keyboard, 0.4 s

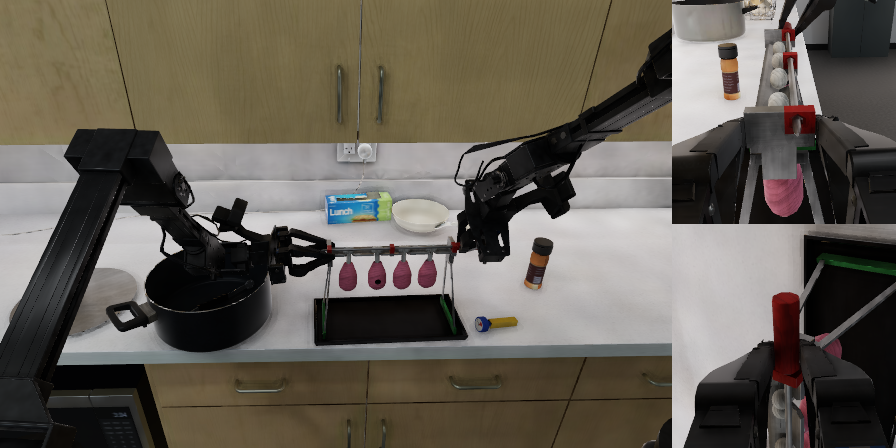R 236 401 670, -4 86 51, 4 51 -86, 13. L -14 414 672, 99 -10 5, 4 -1 -100, 38. Camera 591, 0 47 88, 100 0 0

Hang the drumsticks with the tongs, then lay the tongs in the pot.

R> d1 x13 L> d1 x8
